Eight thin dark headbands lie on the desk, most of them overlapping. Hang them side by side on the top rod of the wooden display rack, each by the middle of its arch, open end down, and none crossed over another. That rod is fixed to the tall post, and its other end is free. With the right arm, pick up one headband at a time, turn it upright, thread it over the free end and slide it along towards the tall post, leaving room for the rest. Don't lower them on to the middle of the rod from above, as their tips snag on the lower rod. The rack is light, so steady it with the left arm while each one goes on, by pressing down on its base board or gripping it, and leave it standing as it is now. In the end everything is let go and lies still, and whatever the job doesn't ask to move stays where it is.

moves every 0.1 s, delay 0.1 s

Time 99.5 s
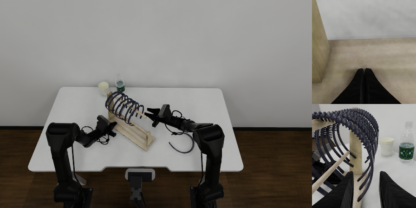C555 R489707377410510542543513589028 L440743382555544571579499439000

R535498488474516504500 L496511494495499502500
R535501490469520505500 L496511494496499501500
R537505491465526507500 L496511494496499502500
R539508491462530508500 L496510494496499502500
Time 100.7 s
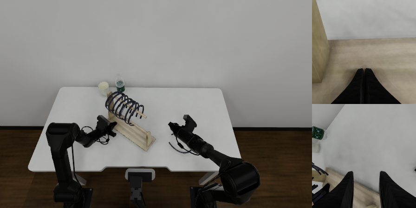C555 R524713359464564567565569469028 L440743382555544571579499439000

R530515471465538511500 L496510494496499502500
R526512471466537512500 L496511494496499502500
R524511472468536511500 L496511494495499501500
R525510474469536510500 L496510494496499501500
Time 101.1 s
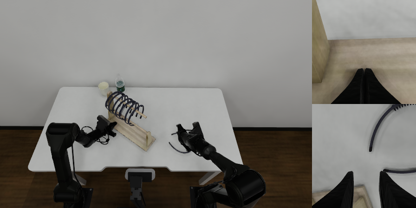C555 R534719349481585549535552422028 L440743382555544571579499439000

R522509477472533508500 L496510494496499502500
R519509479474531507500 L496511494496499502500
R515514483476526505500 L496510494495499501500
R512518486478521503500 L496510494496499501500
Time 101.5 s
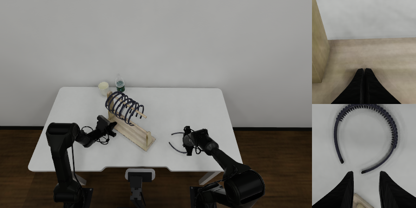C555 R541722342487596526499526403028 L440743382555544571579499439000

R507513492485513501500 L496510494496499502500
R504506497492507500500 L496510494496499502500
R502502501497504500500 L496510494495499501500
R502501501498502500500 L496510494495499501500
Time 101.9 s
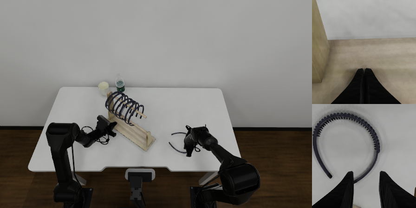C555 R543726339488598514486512402028 L440743382555544571579499439000

R502501502 L496510494496499502500
R502501502 L496511494496499502500
L496510494496499502500
L496510494495499501500
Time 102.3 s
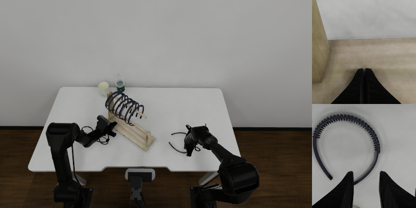C555 R544726340488598513485511402028 L440743382555544571579499439000

L496510494495499501500
L496511494496499502500
L496510494496499502500
R496515495498503504500 L496510494496499502500
R492531490495506507500 L496511494495499501500
R491541490494507508500 L496511494495499501500
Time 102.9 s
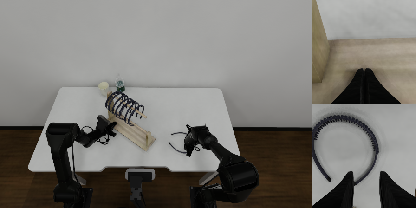C555 R543728339487599510482508402028 L440743382555544571579499439000

R492543494496506508500 L496510494496499502500
R494537498498504505500 L496510494496499502500
R496532499500502503500 L496511494496499502500
R497524500 L496511494495499501500
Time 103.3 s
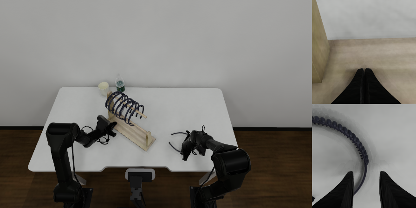C555 R540741337479598505474500403028 L440743382555544571579499439000

R499518500 L496510494496499501500
R500511499 L496510494496499502500
R501506498 L496511494496499502500
R501503497 L496511494495499501500
